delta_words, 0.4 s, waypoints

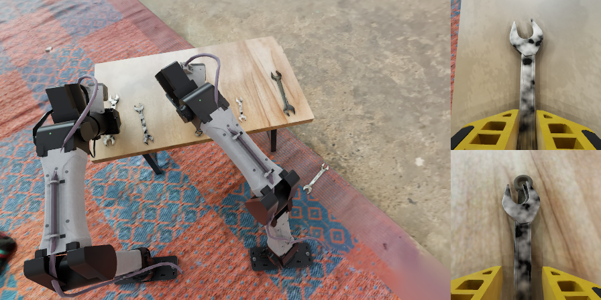R -89 559 458, -2 70 71, 100 0 3, 29. L -345 574 406, -6 71 70, 100 0 9, 11. Camera 876, -2 89 46, 100 2 0

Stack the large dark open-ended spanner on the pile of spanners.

R right 38 up 44 away 12 tipaway 4 ccw 2 tipleft 4 open 11 L right 30 up 51 away 19 tipaway 5 ccw 1 close 11
